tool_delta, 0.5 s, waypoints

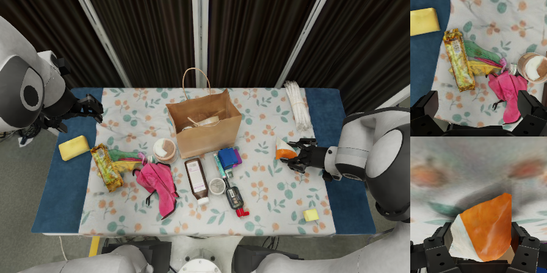R 302 856 292, -66 65 39, -51 0 -86, 59. L -335 564 273, 1 100 -1, 95 -1 30, 85. Camera 878, -1 92 39, 100 1 0

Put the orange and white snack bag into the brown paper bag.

R501500500500500500499 L495490502501502501501
